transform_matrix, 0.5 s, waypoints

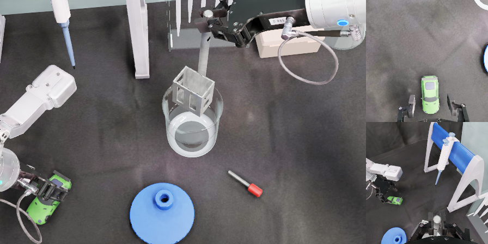R 557 -37 288, 29 82 -50, 92 -38 -9, 12. L 439 219 68, 22 -15 -96, -59 -81 -1, 57. Camera 167 24 784, 45 -3 -89, -8 -100 0
right matrix: 0.261 0.919 0.295 0.557 0.432 -0.384 0.816 -0.037 0.863 -0.086 -0.497 0.288; gripper: 0.012
left matrix: 0.779 -0.587 0.220 0.439 -0.568 -0.809 -0.151 0.219 0.266 -0.007 -0.964 0.068; gripper: 0.057

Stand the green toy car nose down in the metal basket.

right matrix: 0.262 0.919 0.294 0.557 0.431 -0.385 0.816 -0.037 0.863 -0.087 -0.497 0.288; gripper: 0.000
left matrix: 0.785 -0.580 0.216 0.450 -0.561 -0.814 -0.150 0.212 0.263 -0.003 -0.965 0.014; gripper: 0.058
